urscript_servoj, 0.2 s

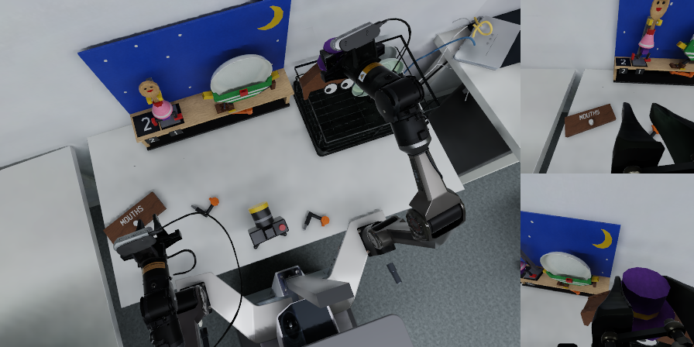R joints 9 83 -104 -4 54 -2, 419 -237 452, 87 8 -48, 15 -98 10, 54. L joints 0 28 -32 4 35 -5, 215 307 266, 89 5 -45, 5 -100 -1, 31. Camera 23 72 1080, 26 -8 -96, -32 -95 0
servoj([0.1524, 1.4465, -1.8229, -0.0710, 0.9350, -0.0277]) # right
rq_move(122) # right
servoj([-0.0017, 0.4908, -0.5563, 0.0778, 0.6088, -0.0894]) # left
rq_move(177) # left

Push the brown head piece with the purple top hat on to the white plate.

servoj([0.2530, 1.5201, -1.9357, -0.1360, 0.8869, 0.0519]) # right
rq_move(224) # right
